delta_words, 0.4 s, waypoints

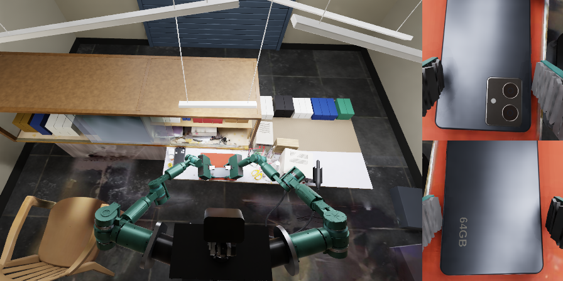R 113 1504 559, -51 86 3, -2 -4 100, 79. L 23 1498 552, 51 86 2, 4 0 -100, 67. Camera 1528, 1 88 47, 100 -1 0

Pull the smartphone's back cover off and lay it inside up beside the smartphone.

R near 1 tipaway 0 close 13 L left 1 away 4 tipaway 0 open 10
